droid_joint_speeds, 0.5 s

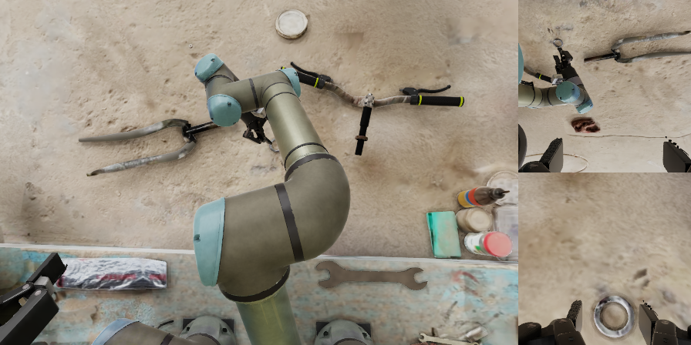R joints 105 -36 73 -98 -115 320, 600 9 67, -32 -52 -79, -88 48 4, 54. L joints 74 -140 102 -92 -83 -14, 268 273 691, 65 -5 -76, -1 100 -6, 88. Camera 304 -3 1027, 18 6 -98, 1 -100 -5

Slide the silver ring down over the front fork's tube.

[0.02, 0.01, -0.02, 0.01, -0.01, 0.08, 0.39, 0.00, 0.00, 0.00, 0.00, 0.00, 0.00, 0.00]
